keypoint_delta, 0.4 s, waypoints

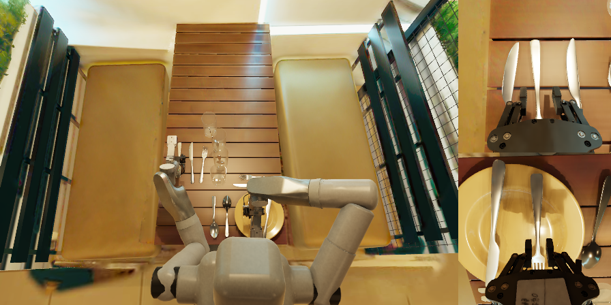R 117 1137 176, 0 99 -17, -100 0 0, 18. L -239 1177 470, -3 76 64, 100 2 2, 33. Camera 1231, 1 92 39, 100 -1 0

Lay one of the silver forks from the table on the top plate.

R500500500496500500505500500 L496510523498521469507523468
